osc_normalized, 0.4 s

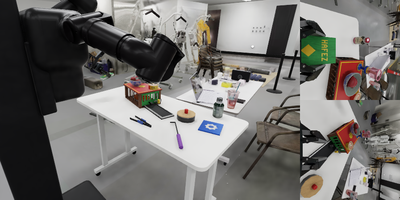R 410 -146 260, 71 49 -51, 57 -82 1, 38. L 458 392 195, 70 -18 -69, -15 -98 10, 70. Camera -326 -869 542, 66 66 -36, 70 -71 0

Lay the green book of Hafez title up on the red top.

[0.000, 0.000, 0.000, 0.000, 0.000, 0.000, 0.27, 0.123, -0.311, -0.006, -0.001, -0.122, -0.305, 0.46]
